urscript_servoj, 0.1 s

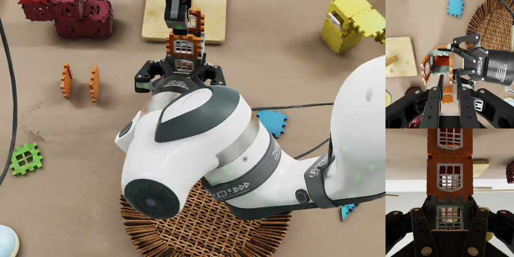R joints 6 25 45 -118 -107 120 -54, 567 35 112, 91 -7 -41, 7 100 0, 54. L joints -11 19 -29 -85 10 100 55, 547 41 227, 0 1 -100, -100 7 0, 22. Camera -7 2 867, 50 2 -86, 4 -100 0
servoj([0.0983, 0.4386, 0.7811, -2.0583, -1.8715, 2.0880, -0.9452]) # right
rq_move(96) # right
servoj([-0.1959, 0.3357, -0.5062, -1.4788, 0.1808, 1.7506, 0.9630]) # left
rq_move(192) # left

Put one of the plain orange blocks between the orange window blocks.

rq_move(212) # right
servoj([-0.1689, 0.2890, -0.4884, -1.5198, 0.1538, 1.7546, 0.9284]) # left
rq_move(191) # left
